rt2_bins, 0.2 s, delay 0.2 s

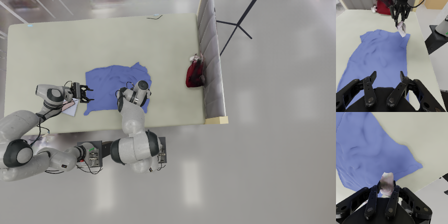R 440 -182 142, -2 39 -92, -88 -45 -17, 42. L 475 160 181, 5 -59 -81, -100 -8 0, 79. Camera 183 -469 1315, 10 0 -100, -6 -100 -1

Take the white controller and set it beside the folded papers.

0 140 164 123 133 143 103 249 133 104 131 129 129 123 31
